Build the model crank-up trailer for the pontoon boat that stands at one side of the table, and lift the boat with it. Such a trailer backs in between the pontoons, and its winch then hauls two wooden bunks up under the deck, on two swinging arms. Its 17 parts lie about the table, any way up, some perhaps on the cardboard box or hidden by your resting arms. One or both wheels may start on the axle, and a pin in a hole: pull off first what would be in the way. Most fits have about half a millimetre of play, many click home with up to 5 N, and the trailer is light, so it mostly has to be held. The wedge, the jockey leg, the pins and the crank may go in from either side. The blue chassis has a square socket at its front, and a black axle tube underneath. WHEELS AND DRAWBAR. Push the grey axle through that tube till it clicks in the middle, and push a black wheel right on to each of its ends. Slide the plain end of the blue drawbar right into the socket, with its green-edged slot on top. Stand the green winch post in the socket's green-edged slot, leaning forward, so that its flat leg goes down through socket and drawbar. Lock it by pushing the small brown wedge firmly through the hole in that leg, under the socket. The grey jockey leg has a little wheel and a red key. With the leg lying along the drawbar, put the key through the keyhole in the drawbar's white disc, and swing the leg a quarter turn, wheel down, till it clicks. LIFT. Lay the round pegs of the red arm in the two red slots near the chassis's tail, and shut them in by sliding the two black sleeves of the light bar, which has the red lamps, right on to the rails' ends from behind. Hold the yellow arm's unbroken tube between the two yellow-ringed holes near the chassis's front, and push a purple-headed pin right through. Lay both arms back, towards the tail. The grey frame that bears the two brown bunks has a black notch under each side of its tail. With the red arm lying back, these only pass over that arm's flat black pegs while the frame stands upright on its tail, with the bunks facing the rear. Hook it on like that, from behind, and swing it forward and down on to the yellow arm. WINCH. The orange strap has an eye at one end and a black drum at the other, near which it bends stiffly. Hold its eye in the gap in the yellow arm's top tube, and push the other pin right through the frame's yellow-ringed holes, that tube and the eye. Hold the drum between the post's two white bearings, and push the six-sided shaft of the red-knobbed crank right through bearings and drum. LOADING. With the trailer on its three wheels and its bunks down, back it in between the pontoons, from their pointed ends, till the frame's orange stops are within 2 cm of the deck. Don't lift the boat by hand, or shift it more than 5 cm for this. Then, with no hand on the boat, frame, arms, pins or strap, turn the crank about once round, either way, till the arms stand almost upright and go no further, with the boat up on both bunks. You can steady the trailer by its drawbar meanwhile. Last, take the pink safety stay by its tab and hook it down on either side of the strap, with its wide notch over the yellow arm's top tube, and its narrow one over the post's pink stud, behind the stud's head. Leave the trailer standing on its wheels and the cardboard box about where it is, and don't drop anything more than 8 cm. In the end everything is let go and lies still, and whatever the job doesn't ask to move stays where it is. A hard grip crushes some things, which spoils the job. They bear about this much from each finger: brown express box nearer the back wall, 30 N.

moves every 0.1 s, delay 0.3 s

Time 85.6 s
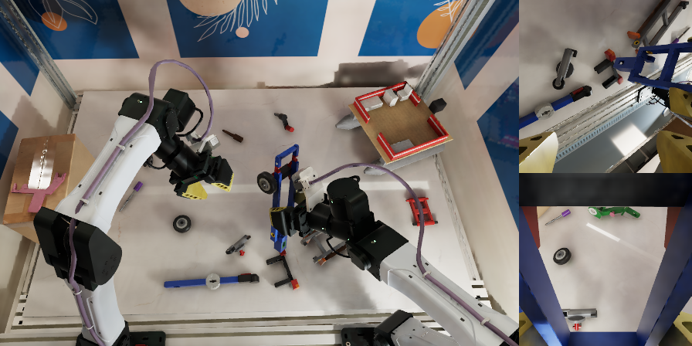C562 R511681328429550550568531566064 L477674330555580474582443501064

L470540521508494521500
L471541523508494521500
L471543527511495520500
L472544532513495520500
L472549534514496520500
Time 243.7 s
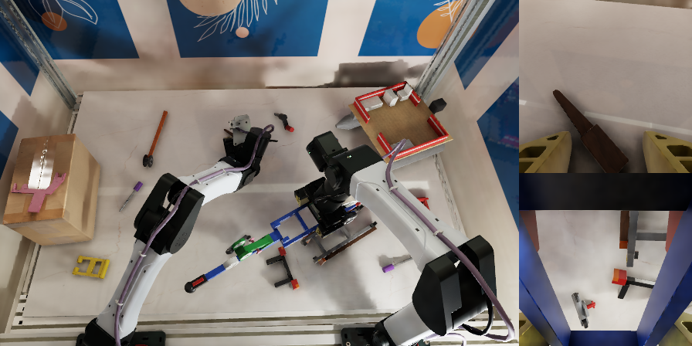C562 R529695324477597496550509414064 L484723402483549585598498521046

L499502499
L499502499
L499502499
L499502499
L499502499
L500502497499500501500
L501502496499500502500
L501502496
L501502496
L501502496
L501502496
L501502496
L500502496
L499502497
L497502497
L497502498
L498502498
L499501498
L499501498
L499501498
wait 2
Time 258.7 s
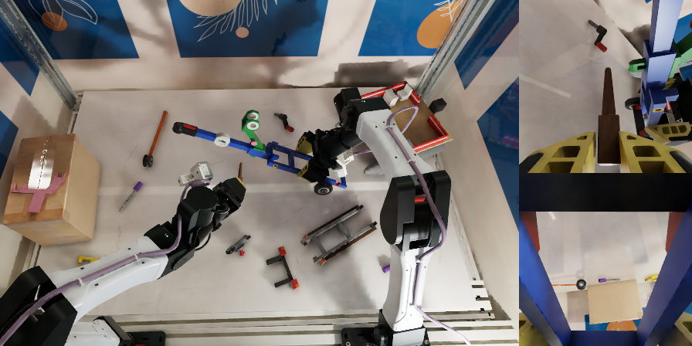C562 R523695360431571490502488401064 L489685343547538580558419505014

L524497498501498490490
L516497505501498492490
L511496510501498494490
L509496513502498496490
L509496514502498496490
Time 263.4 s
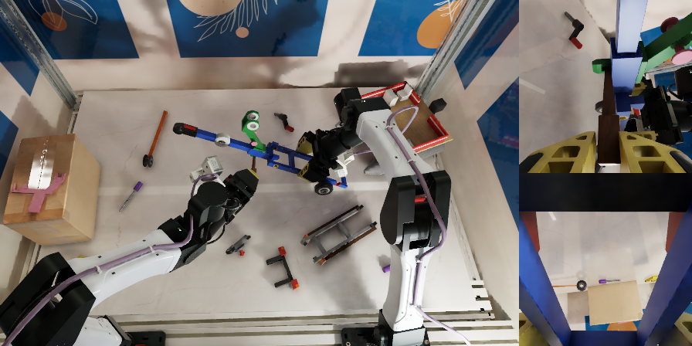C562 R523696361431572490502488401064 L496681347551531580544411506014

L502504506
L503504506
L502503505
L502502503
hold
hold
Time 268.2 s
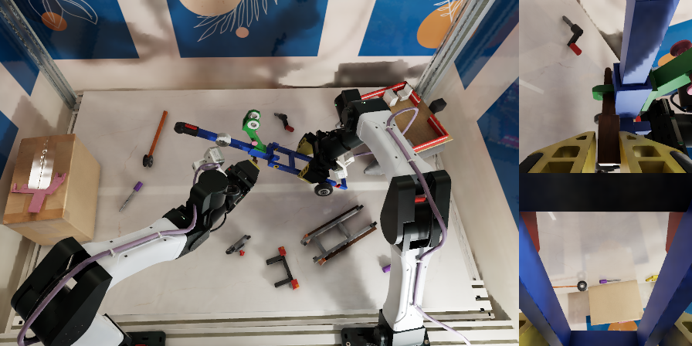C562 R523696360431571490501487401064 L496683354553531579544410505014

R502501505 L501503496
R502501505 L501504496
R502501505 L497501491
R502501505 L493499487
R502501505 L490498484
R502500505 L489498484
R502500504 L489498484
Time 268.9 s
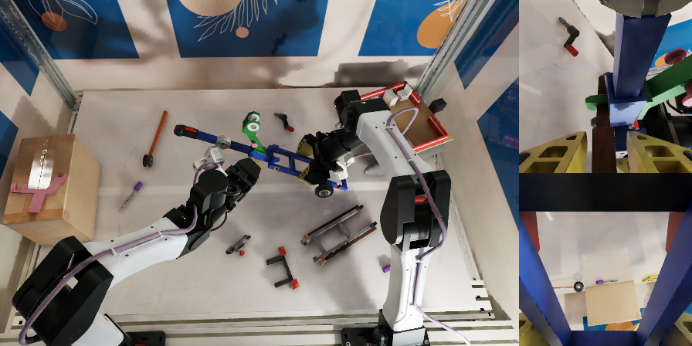C562 R523696359431571488502486401064 L497682354553529580543410504025

R502501503 L490501485498500502500
R502500503 L490501484497500502500
R501500502 L490501484497500502500
L490500484
L490503484497500502500
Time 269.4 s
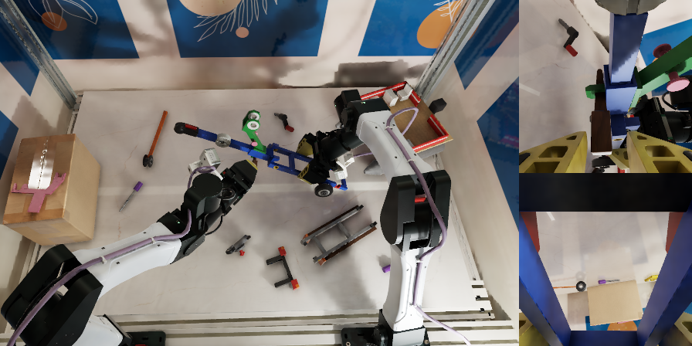C562 R523697360431571489501486401064 L494680351553528580543410503025

L492508486497500503500
L494510488496500503500
L495511490496500503500
L495510490496500503500
L495509490496500503500
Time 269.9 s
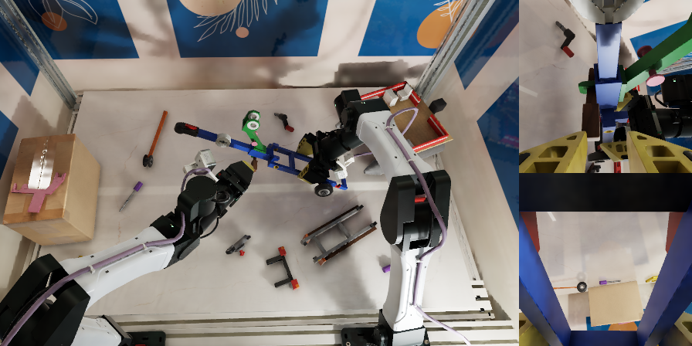C562 R523697360431572490501486401064 L493677349553527580542409502025

L495509490496500503500
L496508491497500502500
L498505495
L498503498
hold
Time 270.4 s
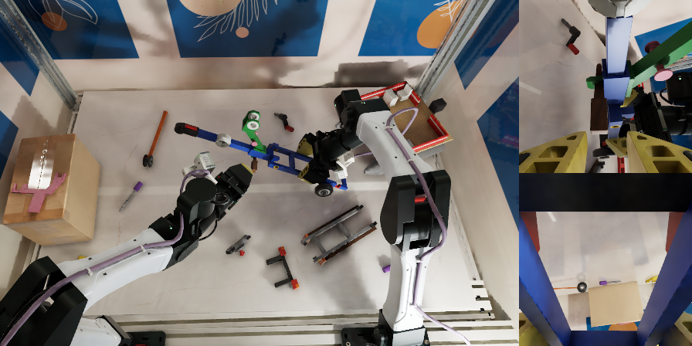C562 R523697360431572490501487401064 L492679348553529580543410504025

hold
hold
hold
L496495494502500499500
L493492488503501499500
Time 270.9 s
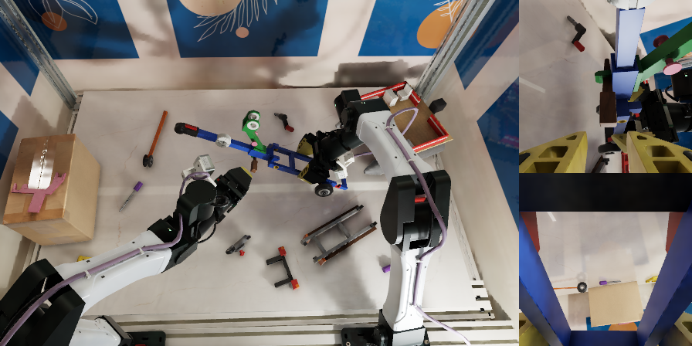C562 R523697360431572490501487401064 L491680347553531579545411505025

L490487489509504500500
L491483494514507501500
L493481497519510502540
L496476498523513502540
L497469497526515501521
L498463495529517501500
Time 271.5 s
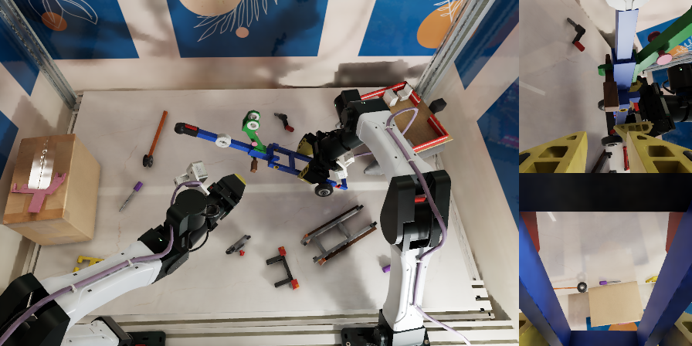C562 R523697360431572490501487401064 L488680342554528579546411500034

L499461493530518500500
L499462492531519501500
L500463490531519501500
L500464489531519502500
R494496494498499503490 L499465488531519502500
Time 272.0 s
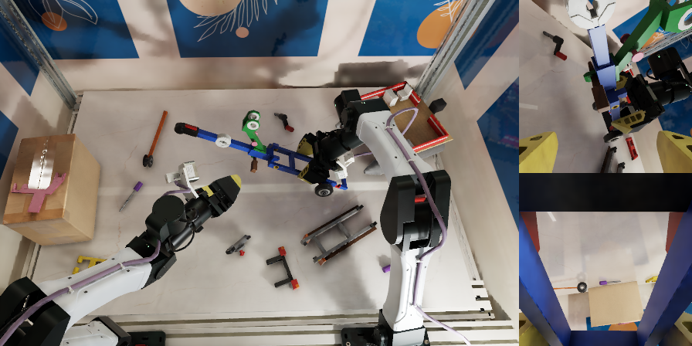C562 R523697360431572490501487401064 L484676341564514576549416475064

R488492488496498506490 L499468487531519503500
R482486481493497511490 L498473486530519503500
R476481473491496515490 L499478485529520504500
R469475465488495519490 L499482485527519505500
R465473458485494522490 L499483485526518505500
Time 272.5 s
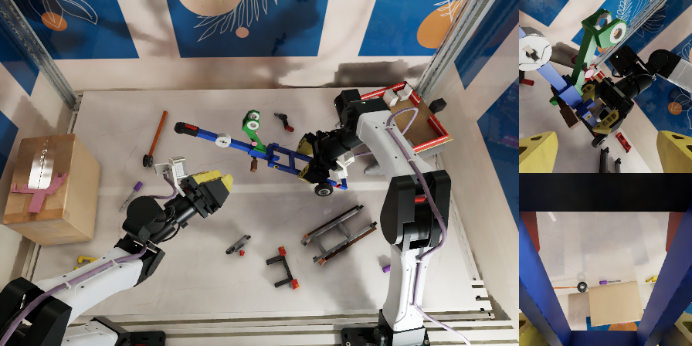C562 R523696360431571490501486401064 L481666339576494565543430443064

R464472456484494523490 L500485486523515504500
R468475459484495522490 L500487489519512503500
R474478465485496519490 L500489493516509503500
R478480470487497517490 L500491496512507502500
R481482474488497515490 L500494499509505502500
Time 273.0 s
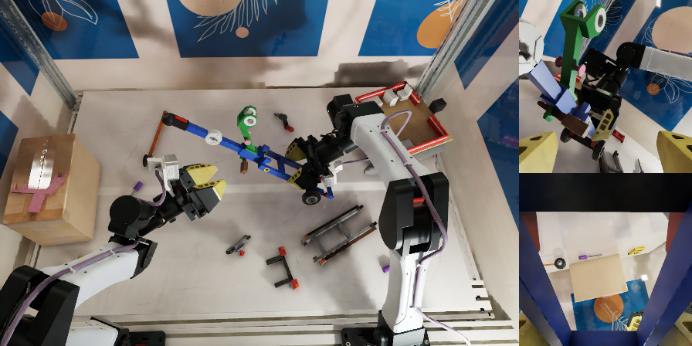C562 R514689351420556480509477403064 L479661335586483548534448422064

R484484475489498514490 L500496502507503501500
R485486478490498512490 L500496503506502501500
R488488480491498510490 L500496504506502501500
R489488483492498510490 L500496503505501501500
R489489482491498509490 L500496502503501500500
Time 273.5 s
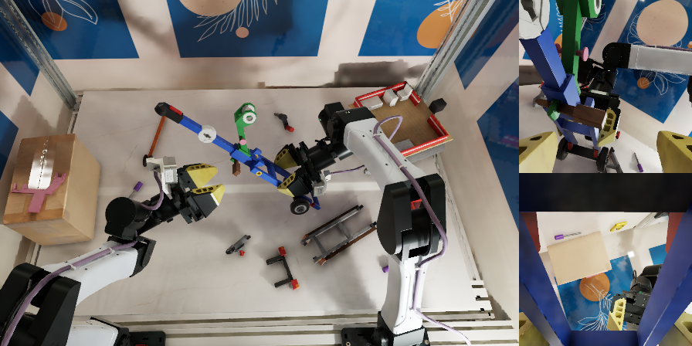C562 R508684344414543473515470406064 L479659333589481542530454416064

R489489481491498509490
R489490480491498509490
R491491482491499509490
R493492485492499507490
R495493488493499506490
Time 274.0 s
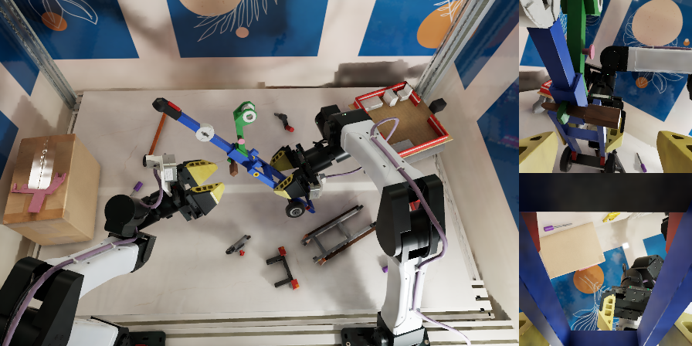C562 R505682342412537470518469407064 L479658333590479539529459414064

R495494489494499506490
R495494489494499506490
R495494490494500506490
R496495490494500505490
R497496493496500503490
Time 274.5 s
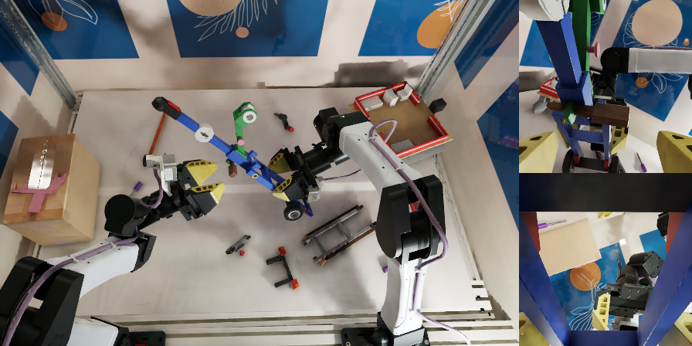C562 R505681340412535469520467408064 L479658334590479539528459413064

R498496497
R500497499
hold
hold
R501502500
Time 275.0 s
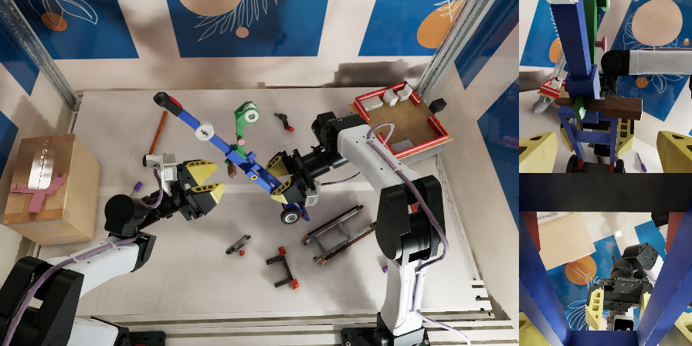C562 R503680338410529467522464409064 L479658334590479539528459413064

R500502500
hold
hold
hold
hold
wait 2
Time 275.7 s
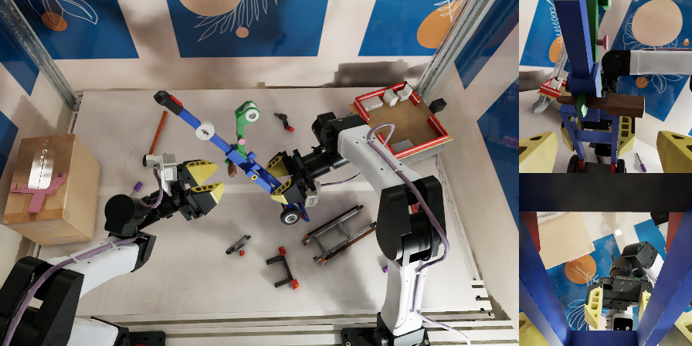C562 R503680338410528467522464409064 L479658334590479539528458414064

hold
hold
L506500502
L510498503
L513498503499501500500
L513499504
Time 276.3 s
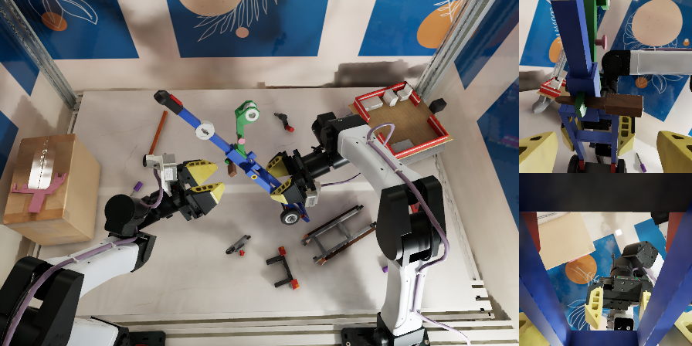C562 R503680338410528467521463410064 L479658334590479539528458414064

L513500503
L512500504
L510500504
L510500504
L510501505
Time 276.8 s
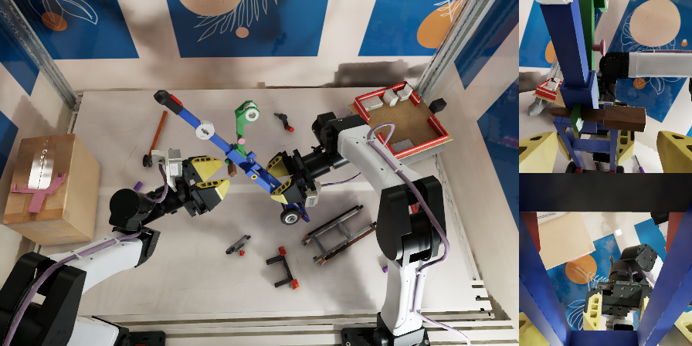C562 R503680338410528467521463410064 L482656335590479538527458413064

L508502503
L506502503
L504502501
L504502501
L504501501
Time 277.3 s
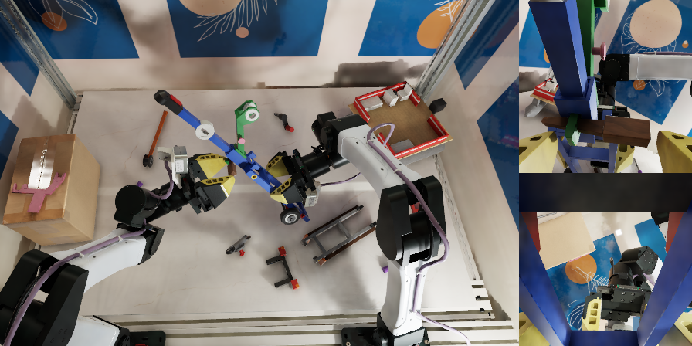C562 R503680338410529467522464409064 L485656336590479538526457414064

L504501500
L503501500
L502501501
hold
hold
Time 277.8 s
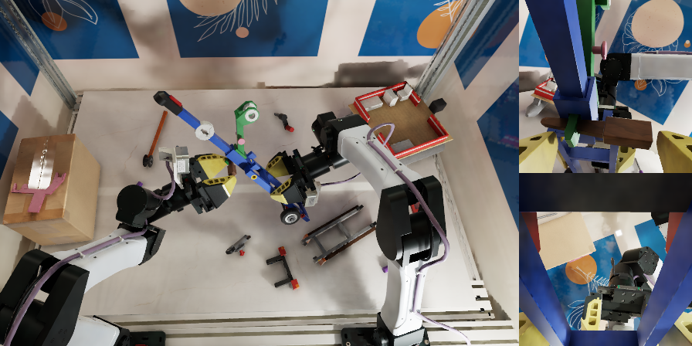C562 R503680338410529467521464409064 L486656336590480539527457414064

hold
hold
hold
L500500499499501501495
L500499499499501500495
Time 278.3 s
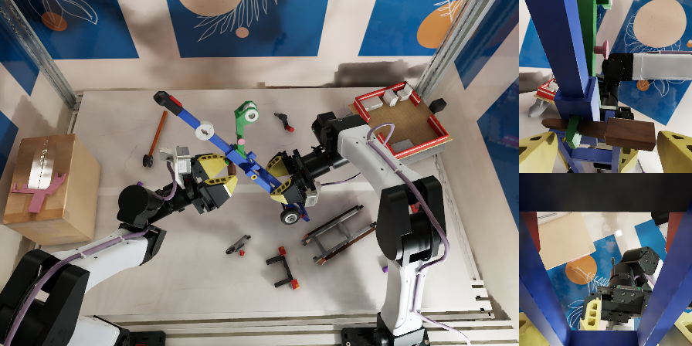C562 R503680338410529467521464409064 L486656337590480540528458414064

L500499499500501500492
L500498498500501500492
L500498498500501500492
L500498499501501500492
L500498499500501500492
R501500498 L500498499500500500492
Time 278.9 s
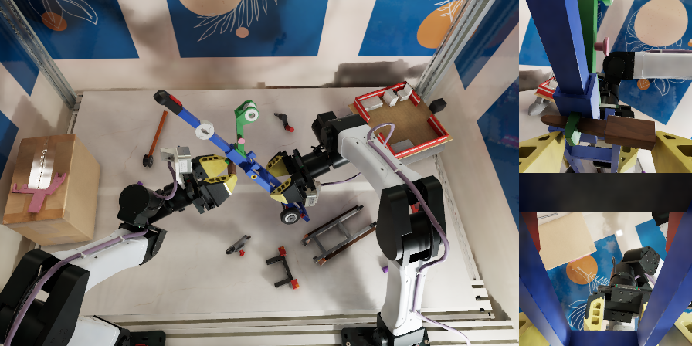C562 R503680338410529468521464409064 L486657337590481540529457414055

L500498499500500500495
L500498499500500500495
L500498499500500500506
L500498499
hold
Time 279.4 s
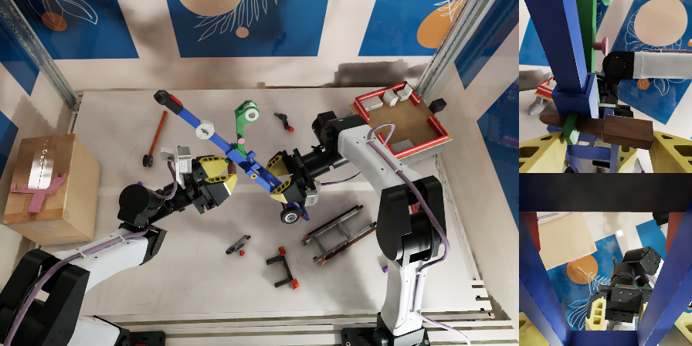C562 R503680338410529468521464409064 L486657337590481540528457414053

hold
hold
hold
hold
hold
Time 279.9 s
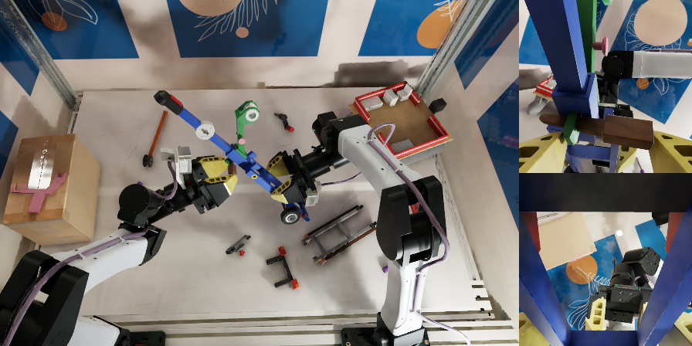C562 R504680338410529467521464409064 L486657336590481539528457414053

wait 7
L499499500501500500490
hold
hold
hold
hold
hold
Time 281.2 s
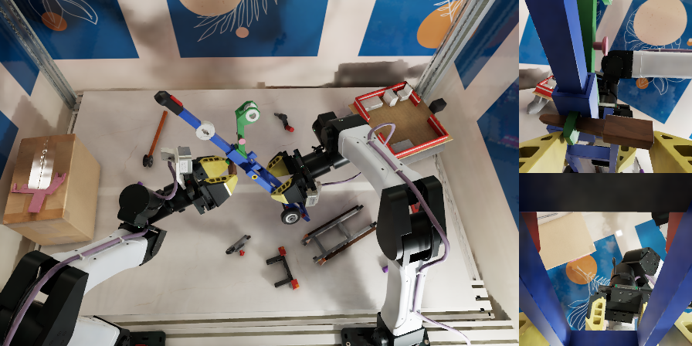C562 R504680338410529467521464409064 L486657336590481539528457414052

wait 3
L500499500501500500514
L500499500501500500513
L500499500501500500509
R499501503
R499501503
R499501503
R499501503 L494501498
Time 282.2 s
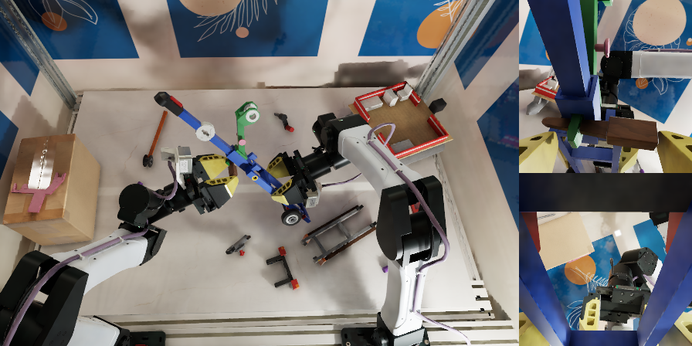C562 R504680337410529467522463410064 L486657336590481539528457414064

R499501503 L489502496
R499501503 L486503495
R500501503 L487504494
R501500504 L489507492
R501500503 L490511490497501500500
R501500502 L489512490496501500500
R501500502 L489512490496501500500
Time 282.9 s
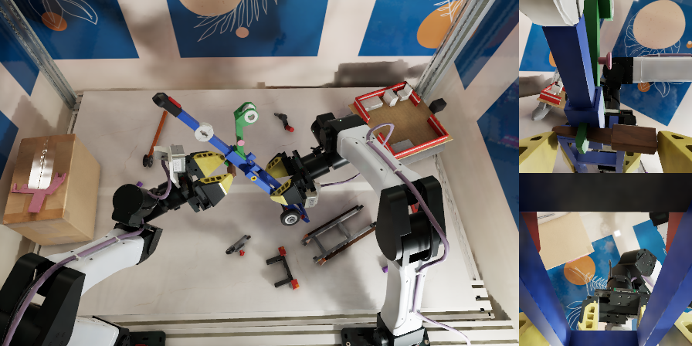C562 R503680337410529466522464410064 L483655337589479540529460413064

R502500502 L489510491496502500500
L492510492496502500500
L495510493495502500500
L497510493495502500500
L497510494495502500500
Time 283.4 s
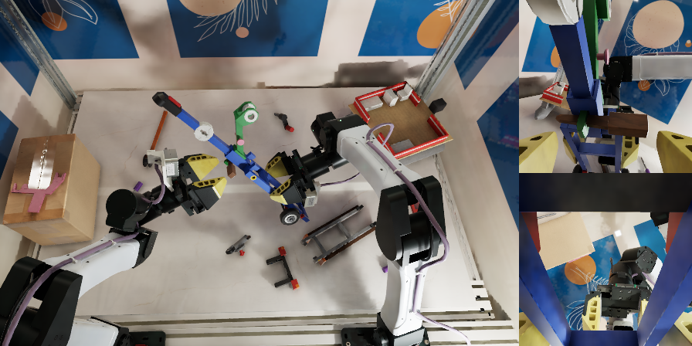C562 R503680337410529467522464409064 L480655335589479540530461413064

L497510494495501500500
L497511494495501500500
L498509496495501500500
L499504498
hold
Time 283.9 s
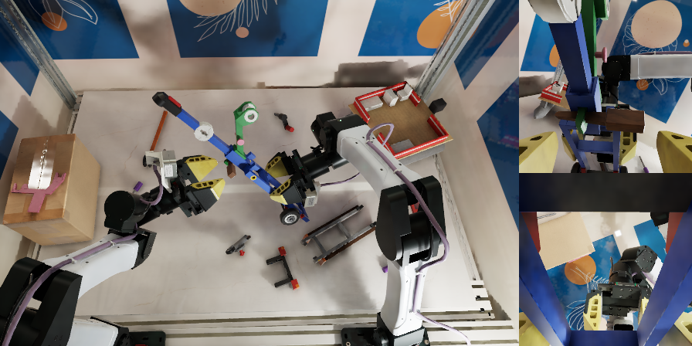C562 R503680337410529467522464409064 L480656334589479539529460413064

hold
hold
L500502500
hold
hold
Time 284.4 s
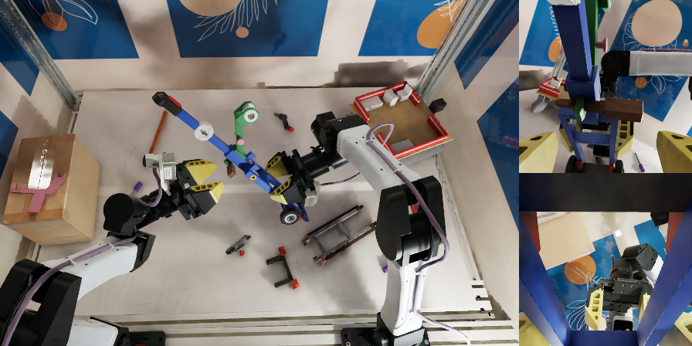C562 R503680338410529467522464409064 L479657333590480539528458414064

hold
hold
hold
L494505498498500501500
L488509496496500502500
L490518494491502506500
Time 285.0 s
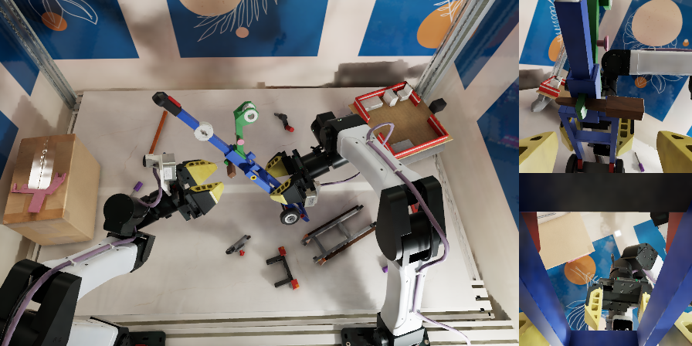C562 R503680337410529467522464409064 L479658333590480539528457414064

L497524494486504509500
L503533493480506512467
L505541494477507515467
L505546495474507517483
L505546495474507517500
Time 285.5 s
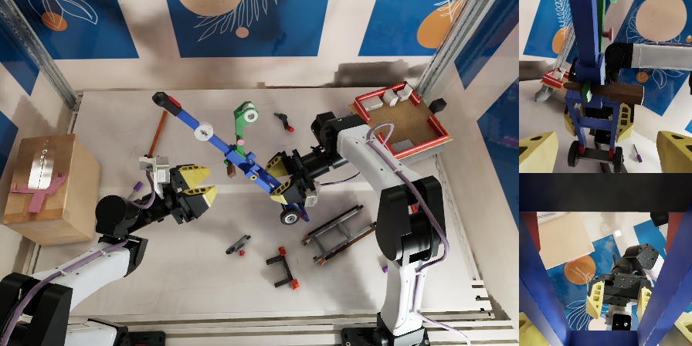C562 R503680337410529467522464409064 L476660331591486540529453417056

L505542494475508517500
L505542491475509517500
L505541488475509517500
L505542486475510516500
L505545485474510516500
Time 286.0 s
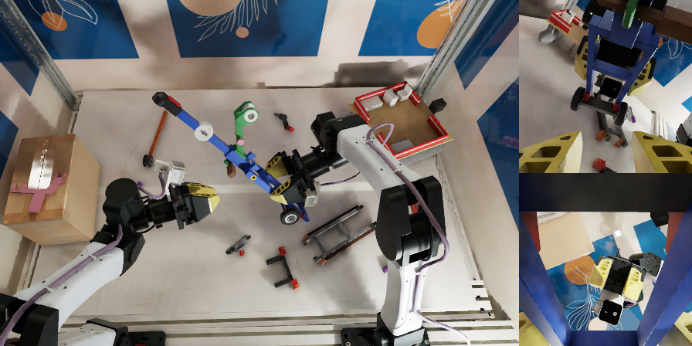C562 R503680337410529467522464409064 L477674330593513534534436431032

L505547485473510517500
L505546482473510516500
L506543481473510516500
L505543481474510517500
L504543481474510517500
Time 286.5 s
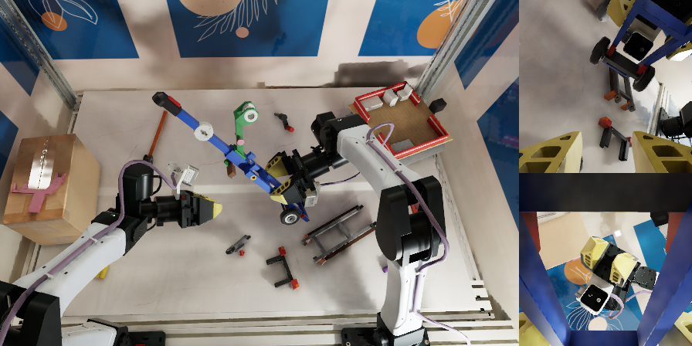C562 R503680337410529467522464409064 L477687328590538520543426448032

L503541481474510517500
L502538480476509516500
L501530481480508513500
L501525481482507511500
L501521483484507510500
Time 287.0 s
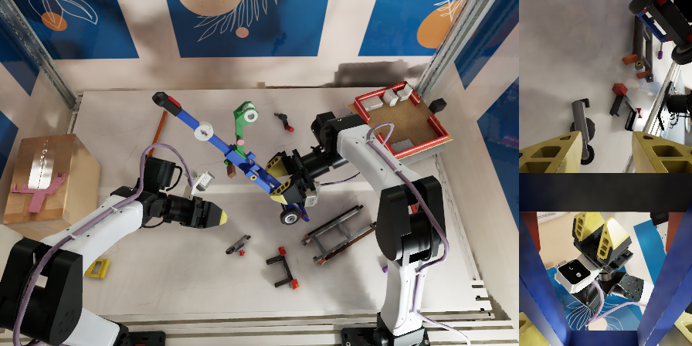C562 R503680337410529467522464409064 L478700325583556499552422466032

L502519484485506509500
L502518485486506508500
L502515485488506507500
L502514486489506506500
L502514486489506506500
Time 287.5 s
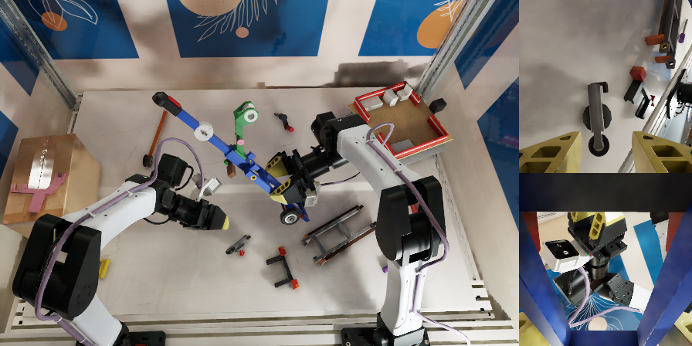C562 R503680337410529467522464409064 L478707323576563487559423476032

L502515486488506506500
L502513486489505505500
L502510486490504504500
L502507487492504503500
L502506488493504503500
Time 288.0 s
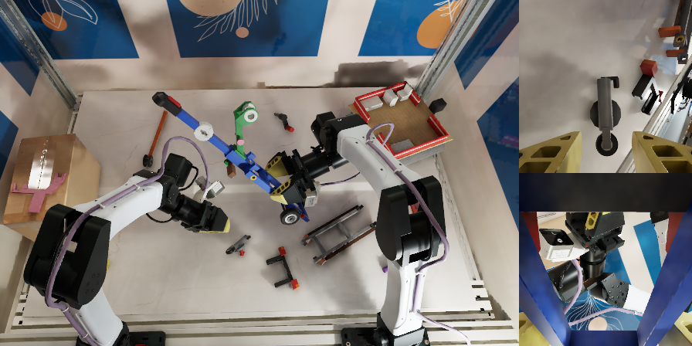C562 R503680337410529467522464409064 L478711322573566480563425480032

L503506488493504503500
L503506488493504503500
L502505490494503502500
L499504492495502502500
L498501495497501501500
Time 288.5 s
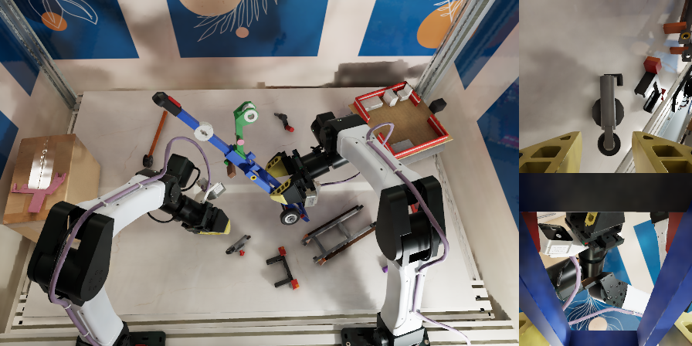C562 R503680337410529467522464409064 L479712321571566478563425481032

L499500498
hold
hold
hold
L506505499
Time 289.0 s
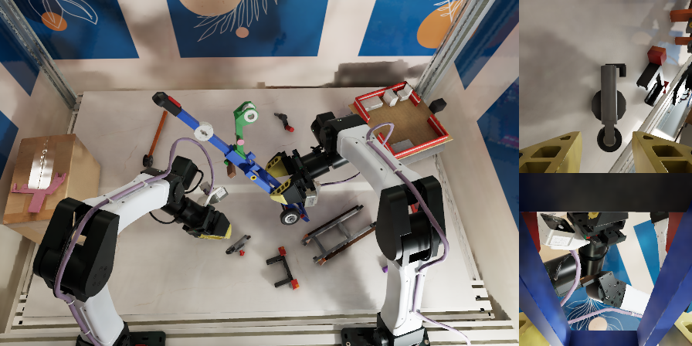C562 R503680337410529467522464409064 L479713319570566473564425483032

L511510497
L510510498
L511512499
L510513499
L510514498
L510513498
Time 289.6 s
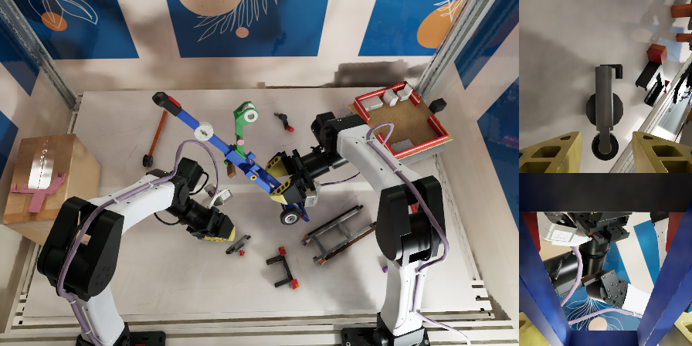C562 R503680337410529467522464409064 L481714318569566471564425482032

L507511500
L506510501
L506510500
L507511499
L507512498
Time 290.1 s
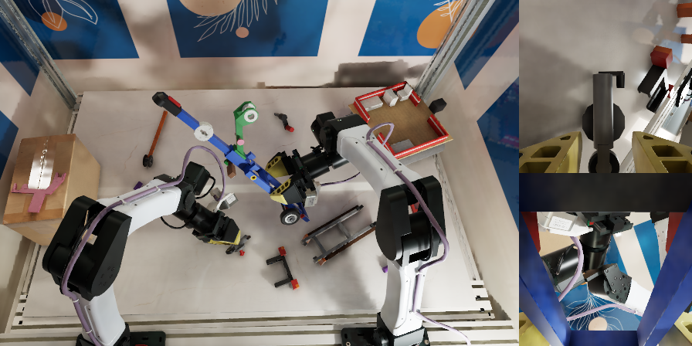C562 R503680337410529467522464409064 L484717316569566471564426482032

L505510500
L503507501
L501506502
L501505501
L501505501
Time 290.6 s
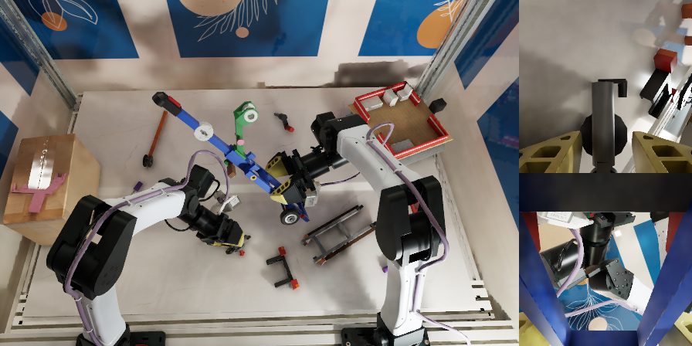C562 R503680337410529467522464409064 L487719316569566471564425483032

L501505500
L501504501
L501502501
hold
hold
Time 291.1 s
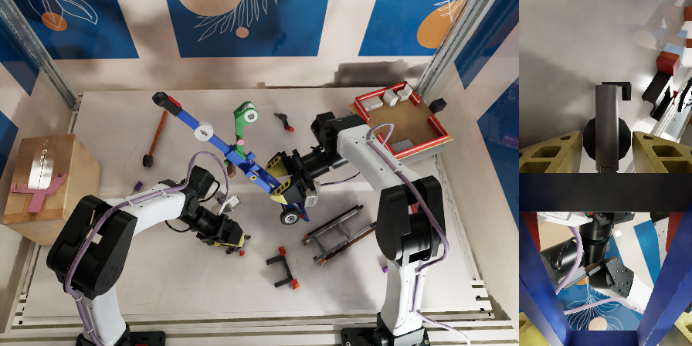C562 R503680337410529467522464409064 L487720316569566471565425483032

hold
hold
hold
L499501499500500501468
L499501499500500501468
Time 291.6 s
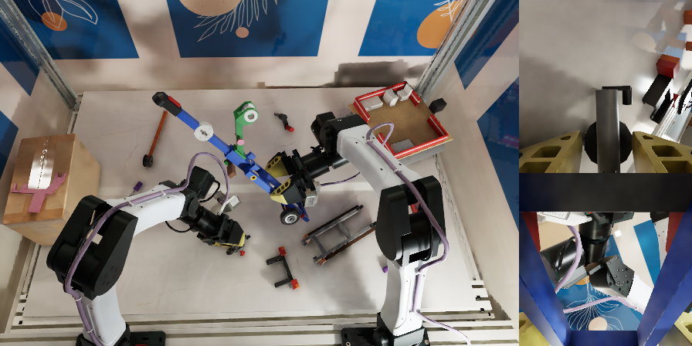C562 R503680337410529467522464409064 L487720316570566472564425484032

L500499500500500500487
L498500500500500501487
L498500500500500501487
L498493500
L498486499
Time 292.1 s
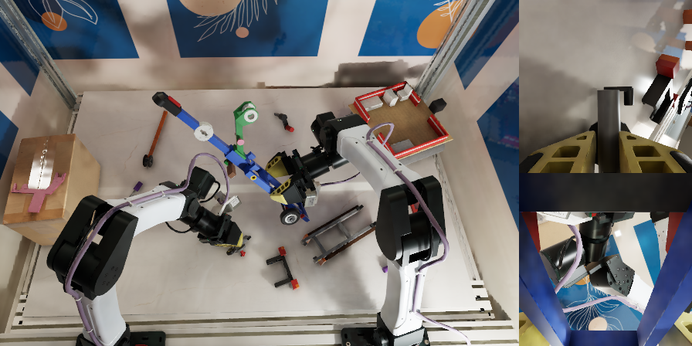C562 R503680337410529467522464409064 L487720316570566472564425483014

L499479500
L498473500
L500473501
L502474503
L503478503
L502480502
L503480503
L503480503
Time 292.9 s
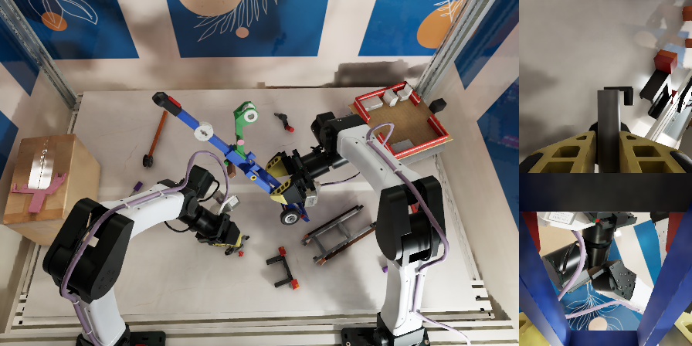C562 R503680337410529467522464409064 L486718315568568472566427484014

L503482503502500497490
L502488502
L501495499
hold
hold
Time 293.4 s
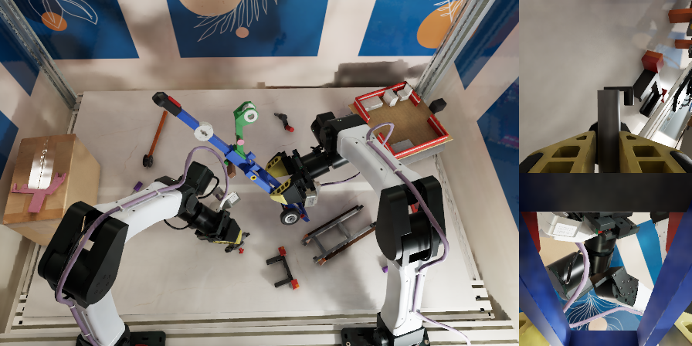C562 R503680337410529467522464409064 L487714316569568473565426483014

hold
hold
hold
hold
hold
